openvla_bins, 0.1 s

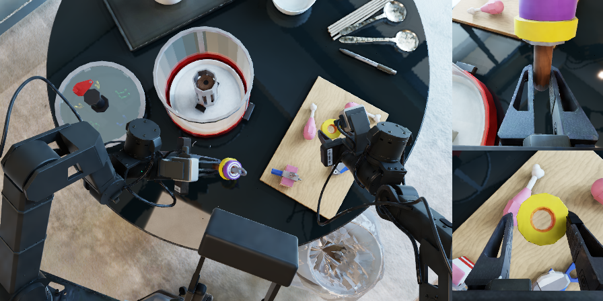R 232 -43 894, -25 -52 81, 96 -27 11, 45. L -22 34 866, 92 3 39, -6 100 5, 15. Camera 960, 0 -16 -99

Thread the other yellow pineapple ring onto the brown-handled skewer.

121 134 122 131 122 126 101 128 128 128 128 128 128 0
